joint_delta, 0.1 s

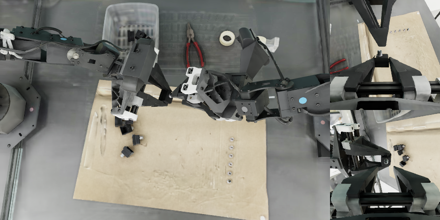R joints 8 -10 29 -39 28 141, -3 -25 229, 19 75 -63, -16 -61 -77, 27. L joints 8 -5 30 -44 24 57, 5 15 196, -19 -73 -65, -97 25 0, 25. Camera -168 -18 788, 24 5 -97, 4 -100 -4

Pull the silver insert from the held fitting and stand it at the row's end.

R498504501495495503501 L499498503496497505475
